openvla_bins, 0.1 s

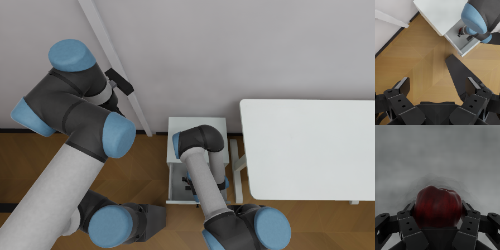R 30 405 1387, -1 41 91, -100 0 -1, 61. L -235 -16 644, 0 43 90, 73 61 -29, 85. Camera 983, 1 -41 -91

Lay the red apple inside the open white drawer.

128 126 123 128 128 128 254 128 128 128 128 128 128 255
